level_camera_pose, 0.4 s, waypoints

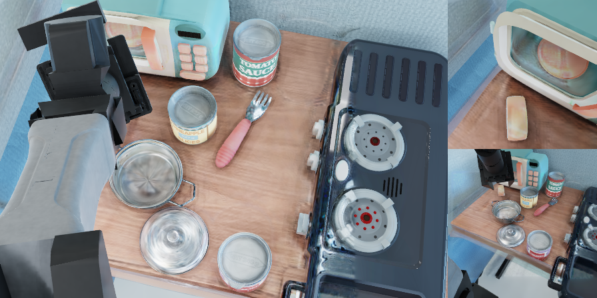R -151 686 344, -15 75 65, 94 -10 33, 58. Camera 747, 0 92 38, 100 0 0
R462672336485575565594490533058

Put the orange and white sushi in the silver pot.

R460675343481565573593489534058
